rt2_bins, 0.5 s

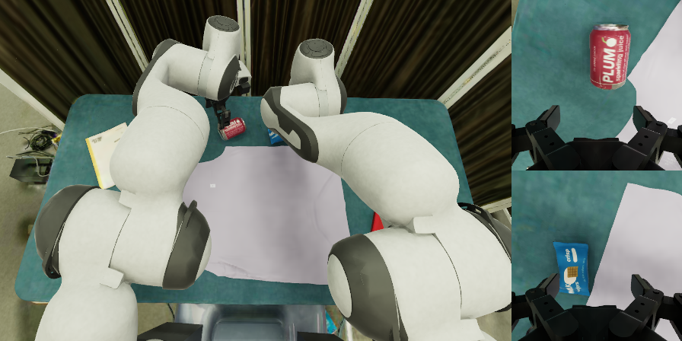R 695 -105 110, 2 -2 -100, -93 -38 -1, 85. L 715 157 115, -9 18 -98, -85 -53 -1, 85. Camera 231 -1 868, 38 2 -93, 7 -100 1

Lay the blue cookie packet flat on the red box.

0 136 138 128 129 129 132 1 128 128 128 128 128 128 0
